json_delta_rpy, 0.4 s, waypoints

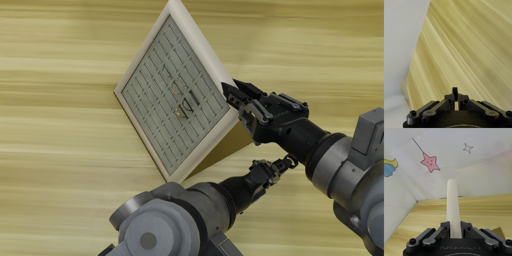R 415 12 202, 63 68 -37, 48 -72 -51, 16. L 337 -88 82, 51 -61 -61, -40 46 -79, 7. Camera 97 40 1000, 30 2 -95, 6 -100 0

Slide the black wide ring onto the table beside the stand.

{"right": {"position": {"x": 0.2, "y": 0.0, "z": -0.1}, "rotation": {"roll": 0.1, "pitch": -0.1, "yaw": 0.0}, "grip": 0.00}, "left": {"position": {"x": 35.9, "y": -45.2, "z": -30.9}, "rotation": {"roll": 1.4, "pitch": 1.0, "yaw": 1.4}, "grip": 0.00}}
